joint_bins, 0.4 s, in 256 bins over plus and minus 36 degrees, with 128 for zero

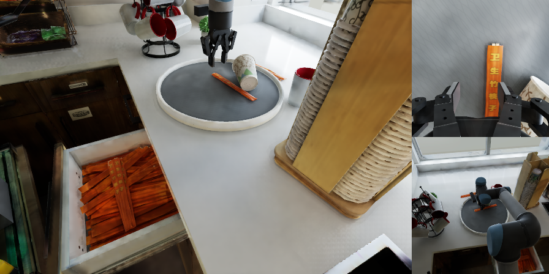R joints -190 -47 67 -110 -90 -97, 770 3 105, 1 0 -100, 100 -4 1, 45. Camera 284 -514 405, 47 55 -69, 77 -63 2

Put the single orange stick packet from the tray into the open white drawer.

133 136 114 134 128 131 136
